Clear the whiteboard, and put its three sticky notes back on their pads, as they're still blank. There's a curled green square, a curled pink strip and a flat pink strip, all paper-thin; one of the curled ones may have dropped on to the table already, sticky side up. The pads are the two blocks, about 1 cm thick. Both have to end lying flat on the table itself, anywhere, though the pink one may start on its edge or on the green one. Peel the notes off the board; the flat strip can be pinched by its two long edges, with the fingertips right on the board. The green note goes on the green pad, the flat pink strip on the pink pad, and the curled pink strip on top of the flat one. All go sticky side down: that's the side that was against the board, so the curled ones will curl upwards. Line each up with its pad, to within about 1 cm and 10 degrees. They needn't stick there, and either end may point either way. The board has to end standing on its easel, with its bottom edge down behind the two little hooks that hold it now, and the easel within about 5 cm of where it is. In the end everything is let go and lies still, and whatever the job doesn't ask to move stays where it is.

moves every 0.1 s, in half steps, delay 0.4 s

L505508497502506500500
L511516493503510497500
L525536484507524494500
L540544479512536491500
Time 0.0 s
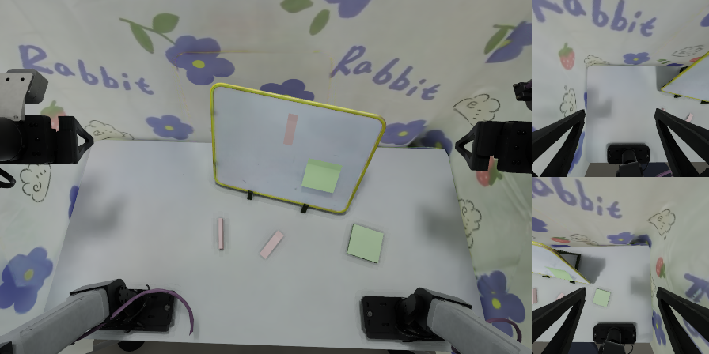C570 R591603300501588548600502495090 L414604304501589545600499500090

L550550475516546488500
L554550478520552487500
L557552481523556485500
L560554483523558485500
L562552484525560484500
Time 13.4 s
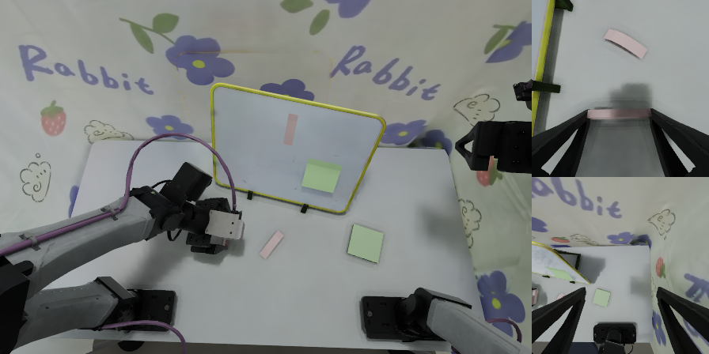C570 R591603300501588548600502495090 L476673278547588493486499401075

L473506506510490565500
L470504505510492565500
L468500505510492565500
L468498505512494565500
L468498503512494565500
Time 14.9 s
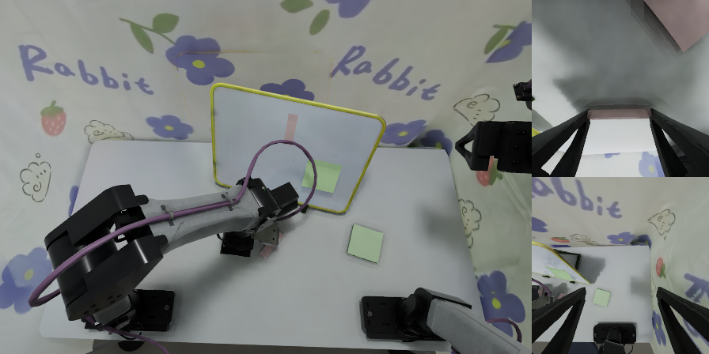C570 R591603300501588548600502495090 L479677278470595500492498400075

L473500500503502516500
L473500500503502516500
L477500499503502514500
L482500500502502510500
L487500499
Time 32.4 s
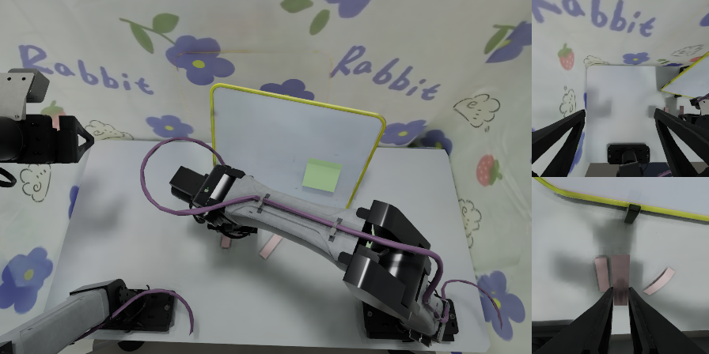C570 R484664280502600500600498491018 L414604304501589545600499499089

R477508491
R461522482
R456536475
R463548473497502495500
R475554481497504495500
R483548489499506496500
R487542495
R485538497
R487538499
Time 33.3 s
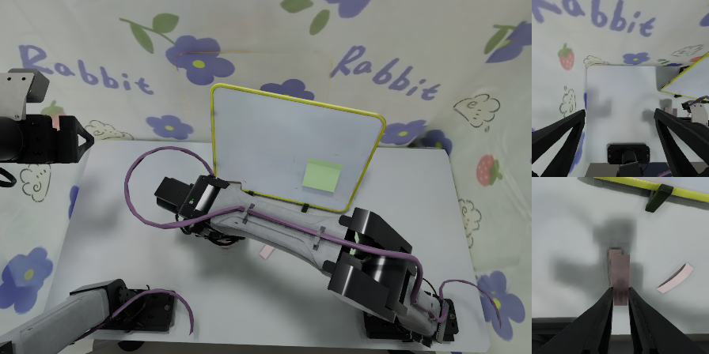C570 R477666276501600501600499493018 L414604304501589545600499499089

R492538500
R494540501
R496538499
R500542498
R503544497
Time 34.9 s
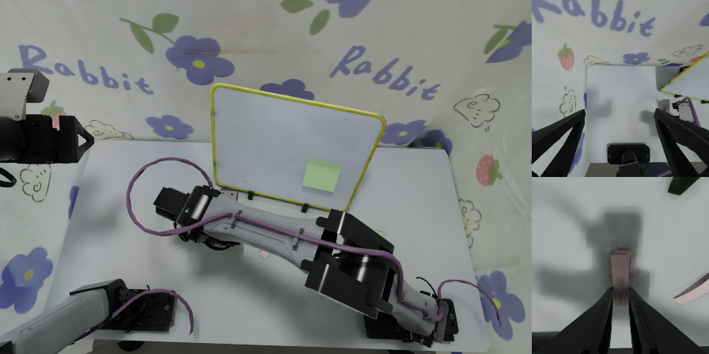C570 R475674275502600501600498492018 L414604304501589545600499499089

hold
R500498502500500500520
R500496502500500500521
R500496502500500500514
R500496502
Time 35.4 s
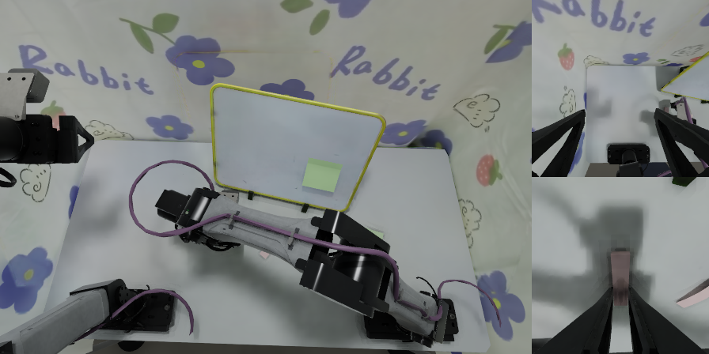C570 R475676275503600500600497491018 L414604304501589545600499499089

R500490502
R500484502
R500456502
R500428502
R506404501502504502500
R518392500504510501500
R544408494508522498500
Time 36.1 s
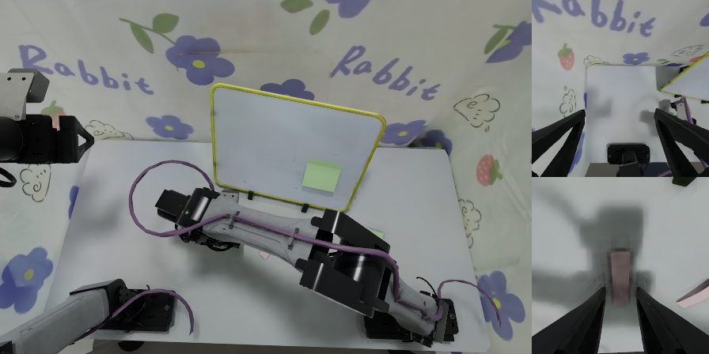C570 R475676275503600500600497491038 L414604304501589545600499499089

R558424495510532498500
R572452494514540497500
R582476492515546495500
R579490497518550496500
R570490501520552500500
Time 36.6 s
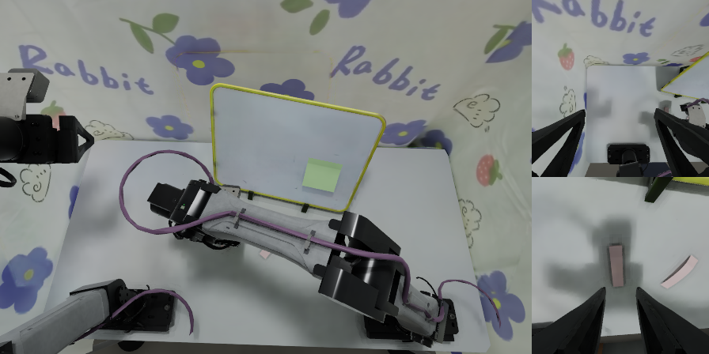C570 R477664275503600502599497486038 L414604304501589545600499499089

R561488505523552503500
R555486506522550505500
R537486508518538506500
R527494510516530507500
R519502512513524505500
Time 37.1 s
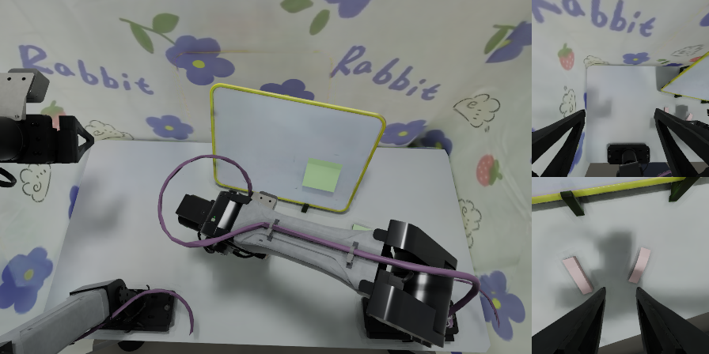C570 R495663272513599507591491460038 L414604304501589545600499499089

R519508512511520504500
R515504511509516504500
R508498510508512507500
R505496511508508507500
R503496512506506507500
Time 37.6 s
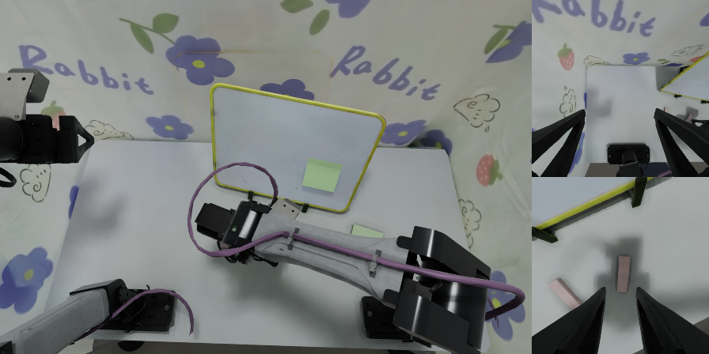C570 R503666271516598512581494442038 L414604304501589545600499499089

R503498512505504505500
R505498513505504505500
R505496513505504505500
R505494511505504503500
R502488510505502503500
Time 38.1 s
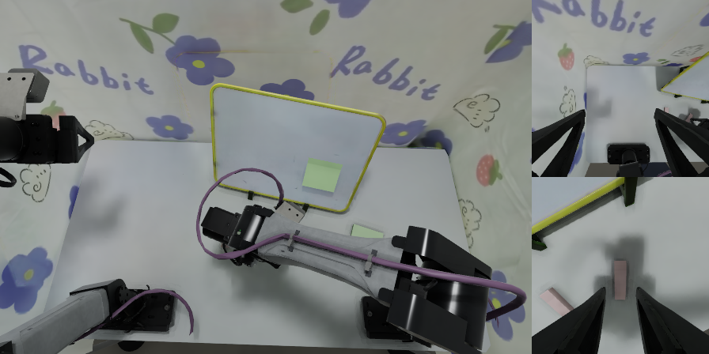C570 R504669271516598513578495438038 L414604304501589545600499499089

R500486510
R502486508
R502486508
R502486508
R501488506
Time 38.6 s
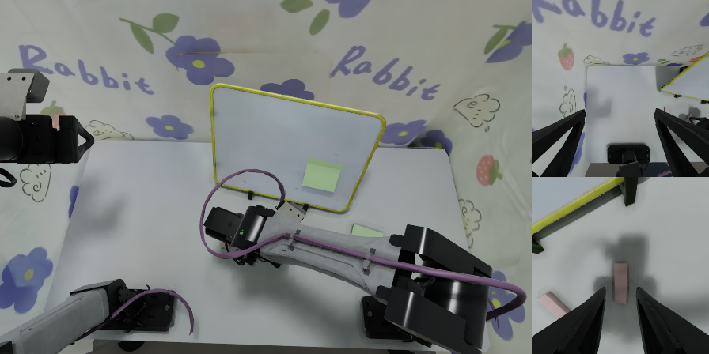C570 R505671272515598513578496437038 L414604304501589545600499499089

R503494503
hold
hold
hold
hold
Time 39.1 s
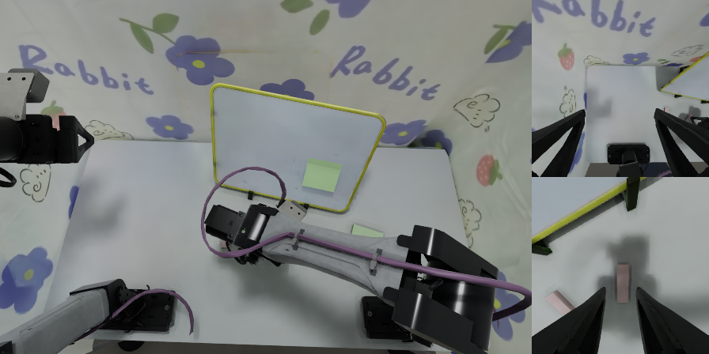C570 R505669273514598515578499437038 L414604304501589545600499499089

R505510497
R508520498
R508528498
R502528502
R497528505
R495526505
R495522505
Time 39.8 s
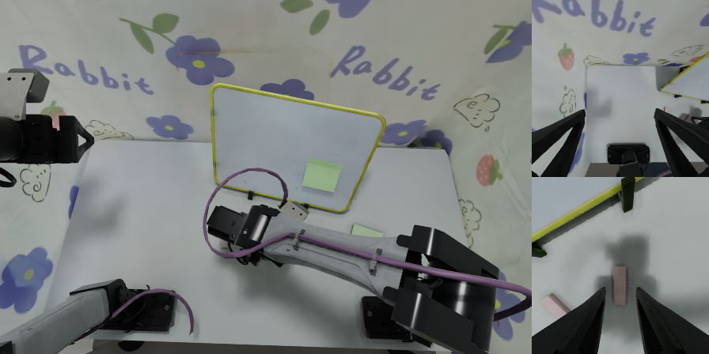C570 R506670272515598515577497437038 L414604304501589545600499499089

R495524505
R495528505
R497526505
R497526503
R498526502
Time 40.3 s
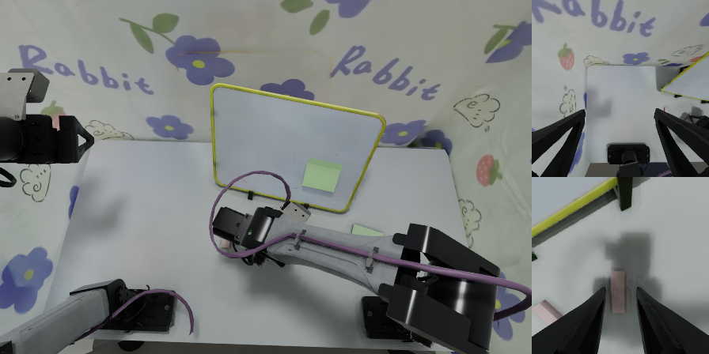C570 R507673273514598515577499436038 L414604304501589545600499499089

R498524500
R500524500
R500522500
R500520500
R502520500
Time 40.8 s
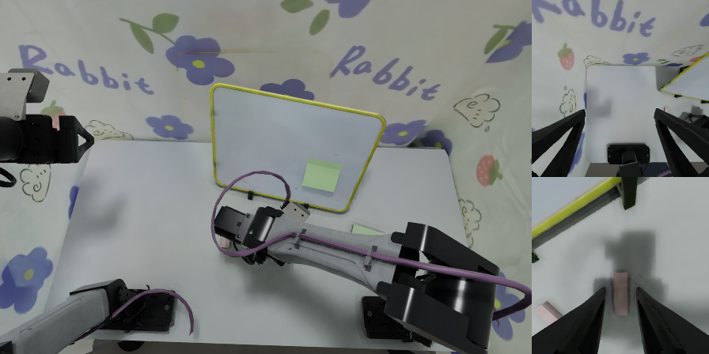C570 R506674273513598516577500436038 L414604304501589545600499499089

R502518500
R500510500
hold
hold
hold
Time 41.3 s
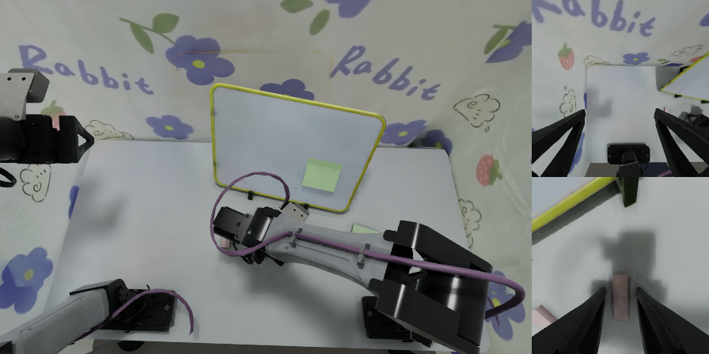C570 R506676273514598515577499436038 L414604304501589545600499499089

hold
R502500500500500498474
R500500500500500498474
R500500500500500500486
R500500500500500500495
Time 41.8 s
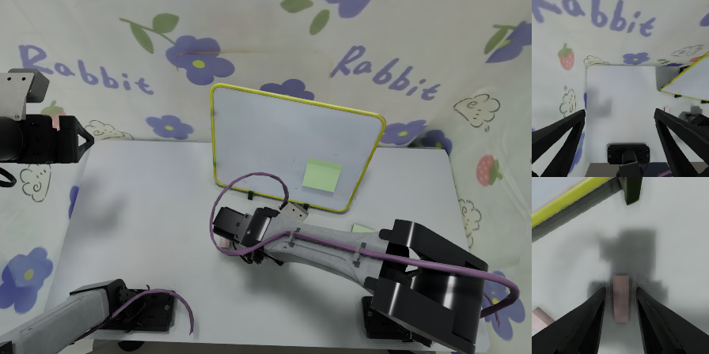C570 R506677273514598515577499437038 L414604304501589545600499499089

R500500500500500500495
R500500500500500500495
R500500500500500500505
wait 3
R500484500 L503498497504504501500
R500470500 L509496494508508500500
R494442501497500505500 L518490488516516500500
R487414505496500511500 L527484484525524501500
R483414506497500513500 L526484490524522499500
R473404506491498525500 L531482491529526500494
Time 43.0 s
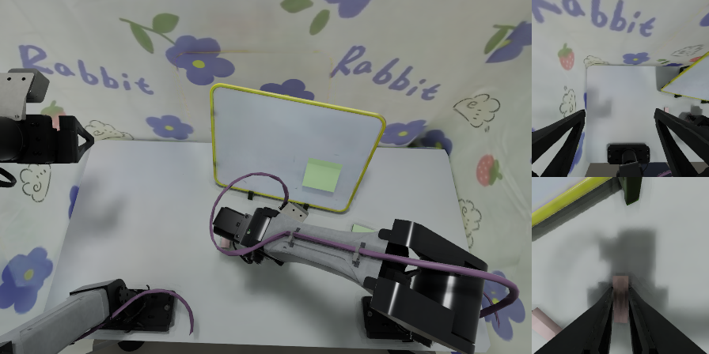C570 R506677273514598515577498437018 L414604304501589546600499499089

R468404505485496532500 L534482495531530499494
R472420502486494528500 L530486495527528500500
R462414502483494534500 L532480495531530499500
R453410500482492541500 L536478494533532499500
R459422499483492536500 L530482497527528500500
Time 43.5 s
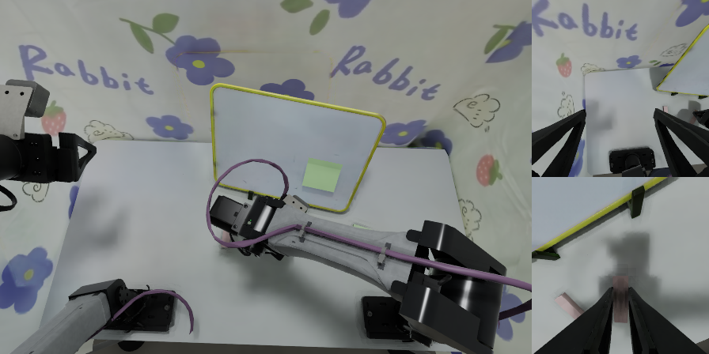C570 R504667276510599514577501436018 L418602299506583556599500488086

R455410502482492541500 L534478495531532499494
R449404503481490545500 L538476494535534500494
R454414498484492540500 L532482495529530500500
R453408500485490544500 L537476492531532499500
R450400497484490547500 L539472493535534500500
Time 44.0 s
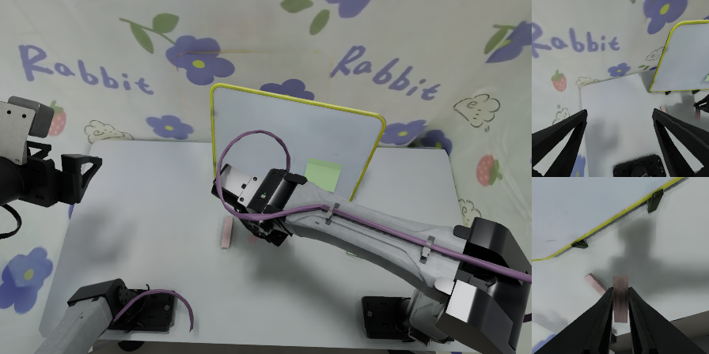C570 R499656279493600505577509437018 L423600296516573566596503474083

R452408498487490542500 L534480497529530500500
R449400503485492544500 L537478492531532499494
R449396499484490547500 L541472491535536500494
R454408496485490542500 L535478490531530499495
R452410498483490545500 L540474487533534501495
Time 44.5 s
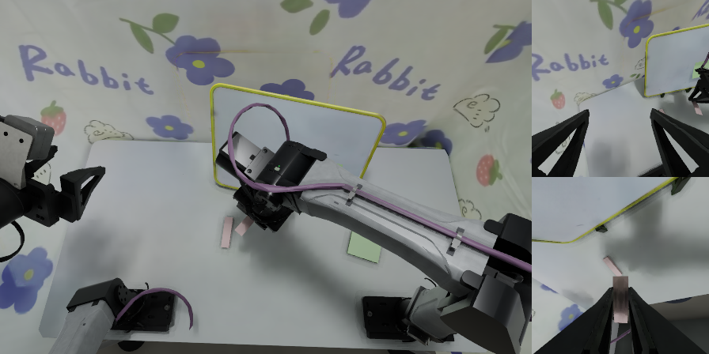C570 R493645282474597496575518437018 L429597292526561575591510460079

R450410497481488545500 L542472487535536500500
R454418498484490540500 L536476488531532499500
R449414501483490543500 L540474485533534501500
R449410499481488545500 L543472482537538500500
R452420498484490540500 L537476484531532501500
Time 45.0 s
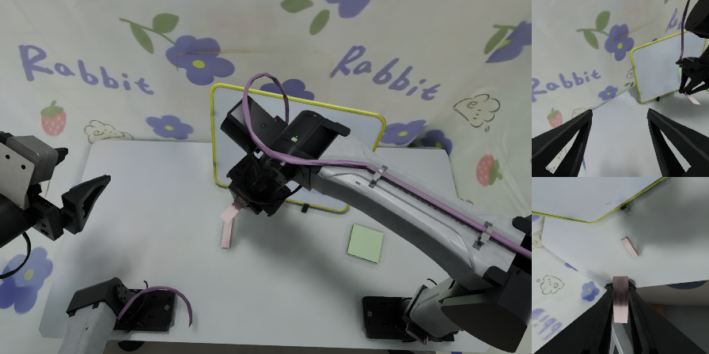C570 R487631285455589488572528436018 L434595289538548579584517449070

R453412500483490545500 L539472481535534500494
R451404499482488547500 L542470478537538500494
R453412500483490545500 L537476482531532499500
R451406503484490547500 L540474477533534501500
R449398501482490549500 L543472474537536500500
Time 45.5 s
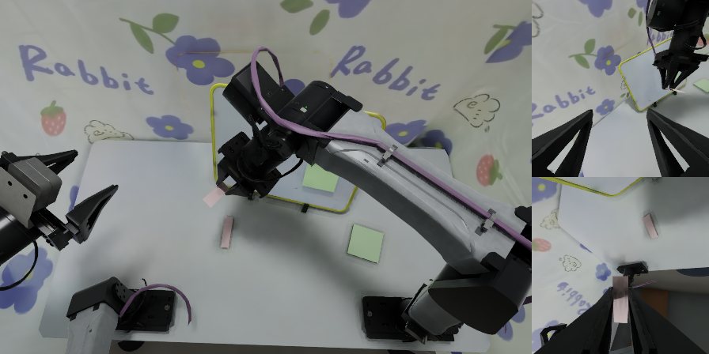C570 R480620288439577480567536435018 L439592286550535579575527440068

R451406503486490546500 L536478478531532499500
R452400505486490548500 L540476477533532501494
R456400504486490546500 L540474479533532501494
R460406505489490543500 L536480480529528500500
R469418501492490539500 L539480493522524499500
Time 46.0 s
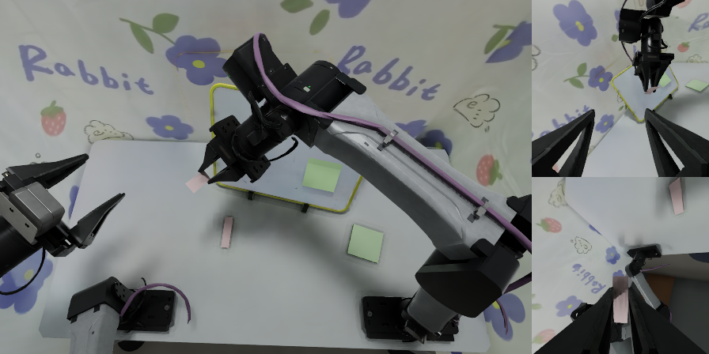C570 R474609291426561472561542432018 L445589282563522574565538434064

R477430497495490532500 L538482506518518498500
R480438494496492530500 L538486512514512499500
R483442496499492525500 L523486520512500499500
R487448495501492522500 L507486523510494498500
R490454492500492520500 L503490524508490498500
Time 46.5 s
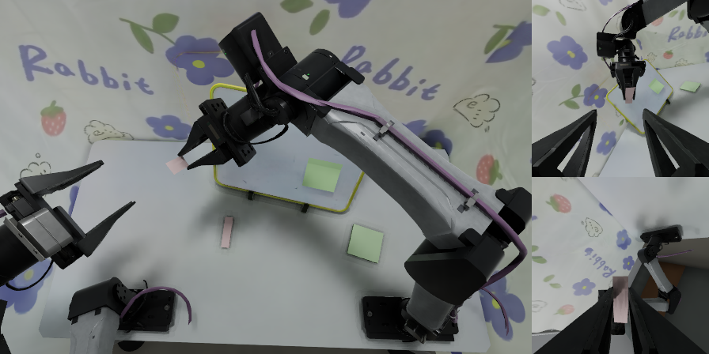C570 R468600293418546467554545429018 L452587279576512564552549430059

R490456494502492520500 L503494524506492499500
R492458493502492518500 L509498521504494499500
R494462493504492518500 L507500523502494498500
R494462493503492516500 L508502525500494498500
R494466493503492514500 L503502524500494498500
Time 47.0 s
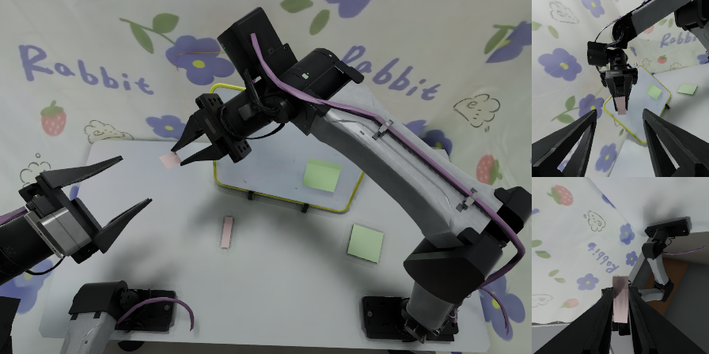C570 R467598294416542466552546428018 L458585280579509561548552430059

R497472495503494512500 L500502520
R497484497502496508500 L498502517
L499502513
L500502510
R502504500 L502502508
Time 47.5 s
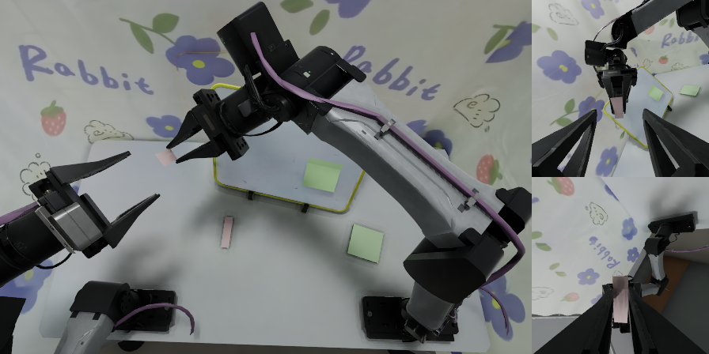C570 R466594293414537464551549430018 L460585282579508561548553431059

R502504500 L502502508
R502504500 L501500504
R502504500
R502506500
R502504500
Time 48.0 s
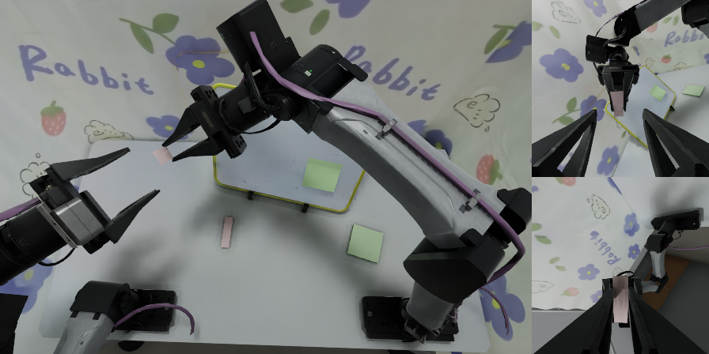C570 R465592293414535463550552431018 L459585283578508562550553431059

hold
hold
hold
L508502507
L513504512498500498500
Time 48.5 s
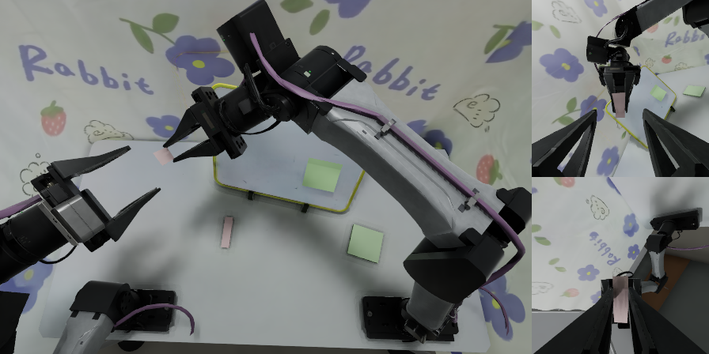C570 R465593293414535463551551430018 L459585284578507563550553432059

L518504518
L517504523
L513500522498494498500
L511498520500494498500
L503494516502494498500
L503494516
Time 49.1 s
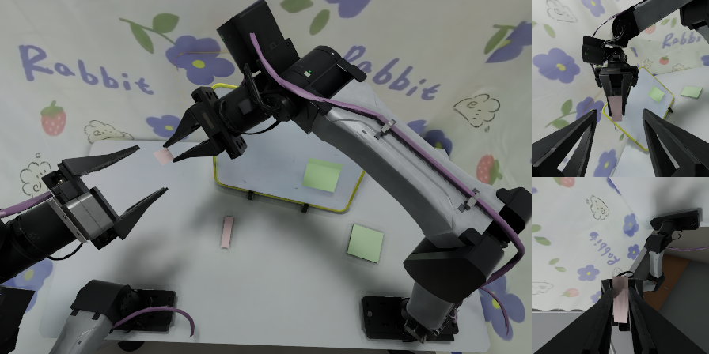C570 R465593293414535463551551430018 L462586285579508561549552430059

L507496515
L509496512
L506496509
L502494508
L501494504
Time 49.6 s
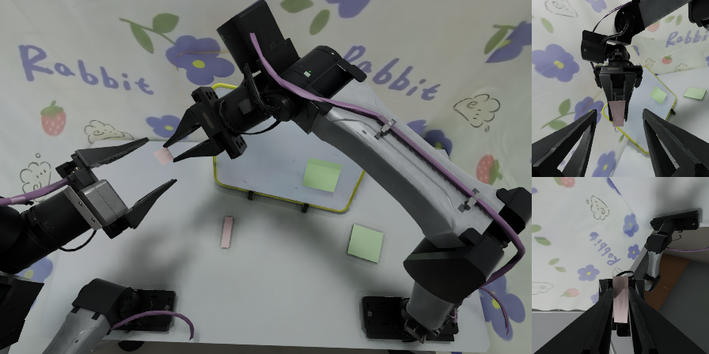C570 R465593293414535463551551430018 L464587288578508562550551430059

L500496502
L500496502
hold
L500498500500500500460
L500498500500500500460
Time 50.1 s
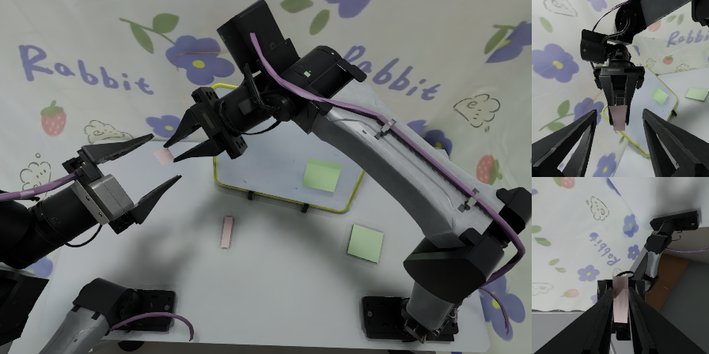C570 R466593293414535463551551430018 L466587289578508562551550430059

L502498500500500500472
L502498500500500500492
L500498500500500500494
L500498500500500500495
L500498500500500500495
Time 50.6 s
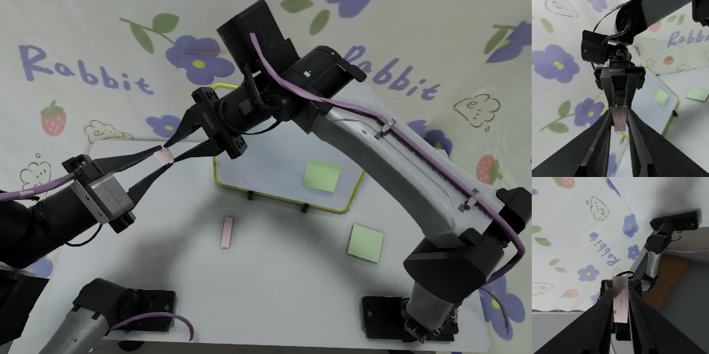C570 R466593293414535463551550430018 L466586289578508562551551430019

L500498500500500500505
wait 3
R500498500500500500529
R500498500500500500529
R500496500500500500517
L499496496
R507494503 L492494492
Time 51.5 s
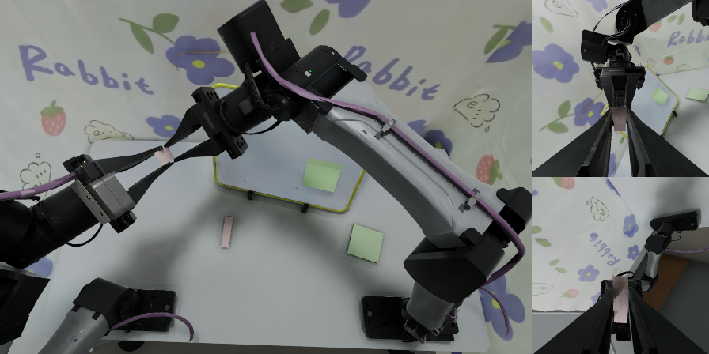C570 R466593293414535463551550430023 L466586289578508563551550430018

R511494504 L487494487
R536486515 L476494477
R557478524 L468494466
R575478526507500496500 L474496465
R582488519510498492500 L484498467500508502500
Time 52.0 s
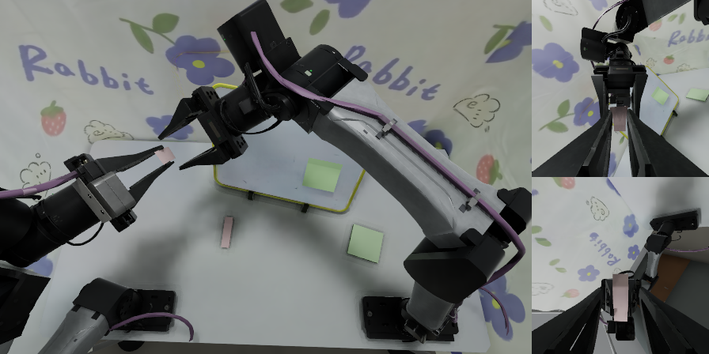C570 R466593293414535463551550430046 L465587290577508563551550430018

R567518499516496480508 L498504474498510502500
R555542488520496471508 L504506481498508502500
R546562486526500461510 L505506485498506502500
R544564486532502458506 L504506489498504502500
R546558486536504459509 L506516490491496504500
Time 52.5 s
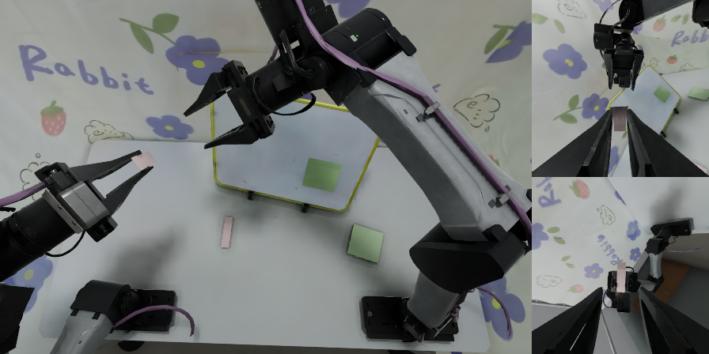C570 R477586299413538469548555432048 L459585287576507565554550432018

R544558486538504459506 L509524494483492506500
R543562490538504459509 L510538498471482508500
R540564497538504457506 L502548508463470510500
R539566502540504456509 L498560517456464512500
R540564503540506458506 L491570525452458513500
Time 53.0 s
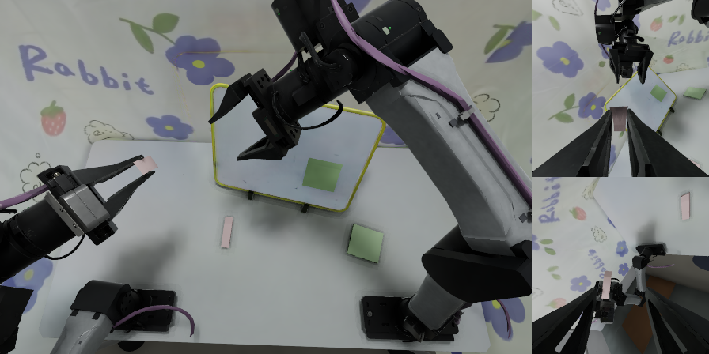C570 R486592297422559480558556441063 L461586285577509563552549430018

R540562505542506458509 L486574530452454515500
R539556510544506459506 L485572526452452515500
R538552514547506461509 L485566524454454514500
R538552516545506461506 L484560522456454512500
R539554518545508461506 L484560520457454511500
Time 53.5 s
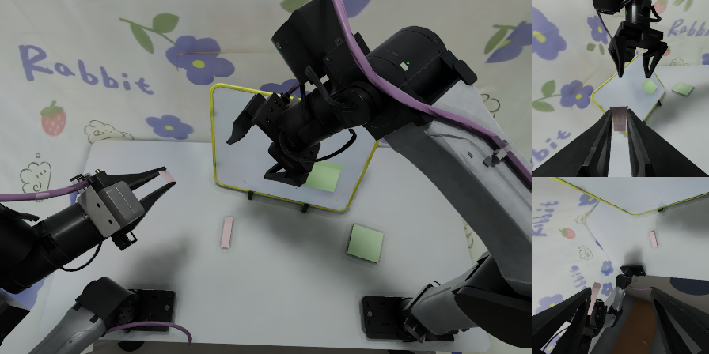C570 R494601293438579497570553452077 L466594284570528566556536425018

R539554518547508461500 L487560513457456511500
R539560518547508461500 L490560508457458511500
R539560518547508461500 L489558507457460511500
R540560522547510461500 L491564498457462511500
R540558522549510461500 L492570490457462511500
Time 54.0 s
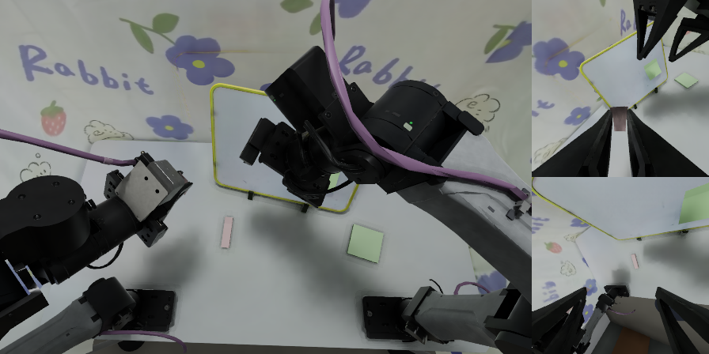C570 R502609291457588518580547463089 L468605287552553567569520430018

R540556522549510461500 L493578479457464511500
R541554520551510462500 L490580474459462509500
R541552520551510462500 L492580471459462509500
R543550519551512464500 L494582471457462511500
R541546520551512464500 L493586469458464513500
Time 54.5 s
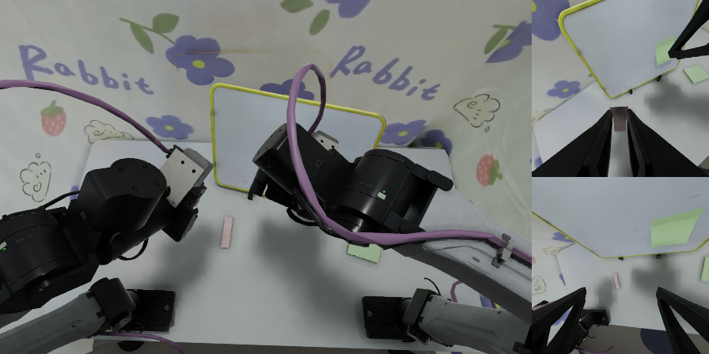C570 R510621289478589540589535471089 L470618288534575557581508441018

R543544519552514466500 L493588467456464514500
R545542517552514466500 L496586462456466512500
R546542514552514466500 L495588460453466510500
R544542513551512464500 L497588458453468510500
R539542512548512465500 L494582456456470512500
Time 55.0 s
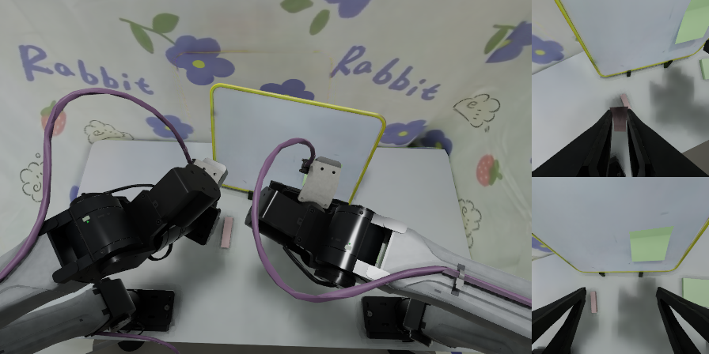C570 R517633288498579562595520478089 L472633284518589541591501458018

R534532513541510471500 L489566461463476510500
R529526520534508478500 L488558464468480511500
R526520525529506483500 L485550469472482510500
R524522525523506483500 L485548470474484510500
R524524523518504482500 L484542473477486509500
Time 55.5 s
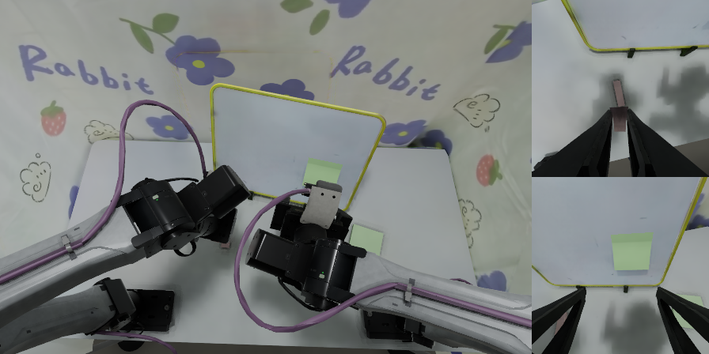C570 R524642288514560578597506478089 L475648280508598520597497476018

R521520520516504482500 L482534475481490508500
R521518520513504483500 L481530478484492510500
R519516520511502483500 L477528479484492510500
R521518520509502484500 L477528479484492512500
R523520520509502484500 L477528480484492512500
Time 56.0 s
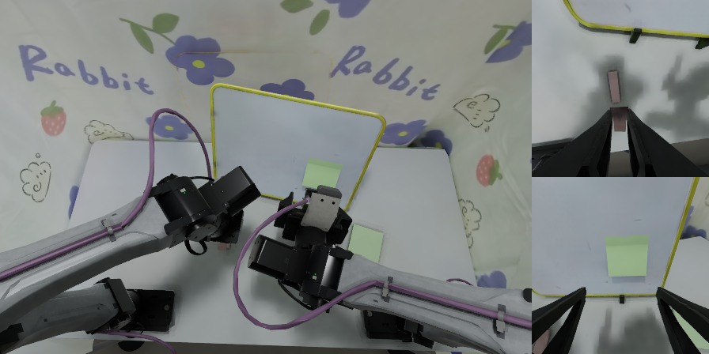C570 R526646291518550585597505476089 L477655277505599509599496485018

R518516516507502486500 L475526481486494511500
R517514513507502486500 L476520483488496509500
R516512507505502487500 L476514483490496508500
R517512504505504485500 L474514483490498510500
R519512504505504485500 L474514483490498510500
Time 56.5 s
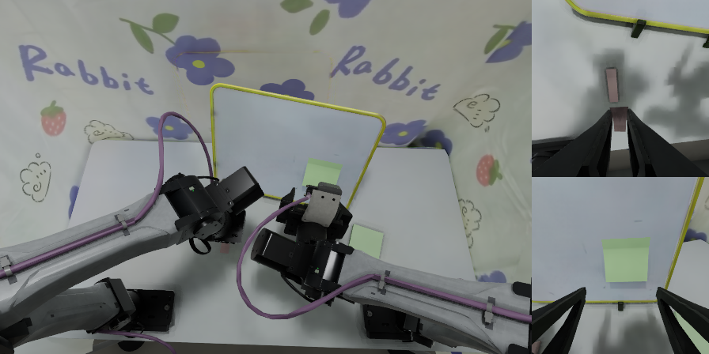C570 R527647294519548586597504476089 L477657276504600504599496489018

R519512504505504485500 L474514483492498510500
R517510502503504487500 L474514483492498510500
R513506501502502491500 L479510486493498508500
R506502501 L488504490495500505500
R504500499 L493502495
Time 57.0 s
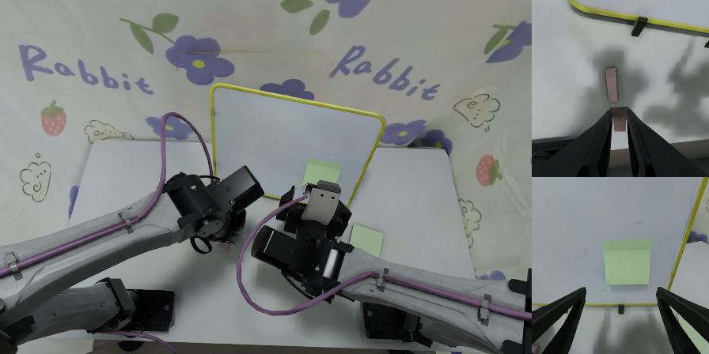C570 R527648295520546587597503476089 L477658276504600503599496490018

hold
hold
hold
hold
L502506510
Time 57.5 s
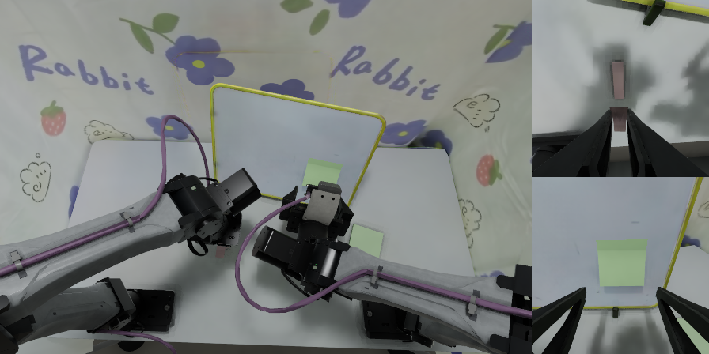C570 R529649295523544587597499475089 L474660274500600500600500491018

L502514520
L503528534
L509532541502500498500
L515528538505502495500
L517526531507504494500
L518524525507504492500
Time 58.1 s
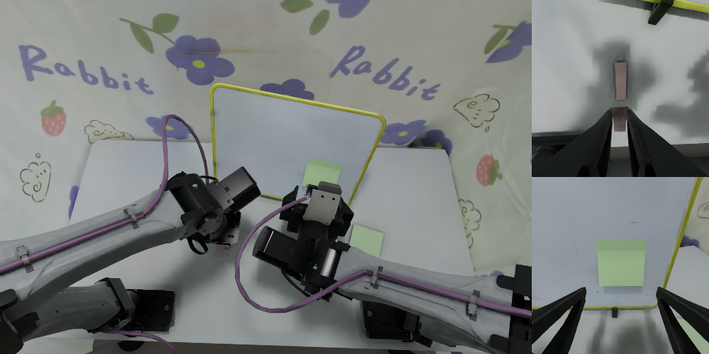C570 R529649295523544587597499475089 L473661275498600498600501492018

L515524521505504495500
L512520518505502495500
L511516514505502495500
L511516512505502495500
L510518510505502497500
